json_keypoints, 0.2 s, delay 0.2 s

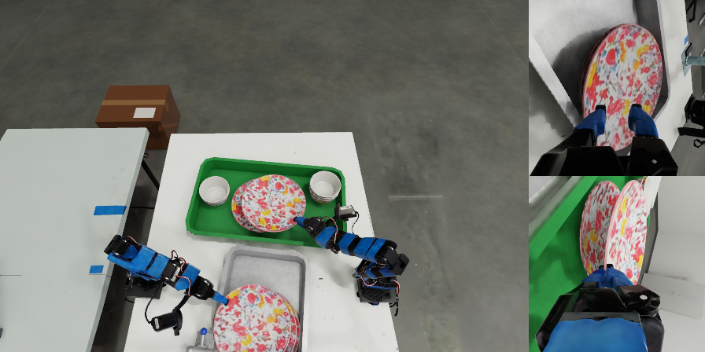R 165 -108 104, 56 72 -40, 25 32 92, 2. L -81 99 122, -24 -68 -69, -33 -61 72, 29. Camera -199 -33 934, 53 4 -85, 5 -100 -1
{"right": {"points": [97.5, -194.9, 152.4, 162.2, -111.4, 94.3, 167.6, -104.5, 114.3]}, "left": {"points": [-52.2, 180.6, 204.7, -88.6, 83.7, 139.4, -72.4, 113.4, 104.3]}}

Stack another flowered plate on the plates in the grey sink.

{"right": {"points": [97.6, -194.8, 152.7, 162.4, -111.1, 95.5, 167.4, -104.7, 113.8]}, "left": {"points": [-49.4, 184.0, 196.6, -85.0, 87.9, 129.3, -68.3, 119.6, 94.0]}}
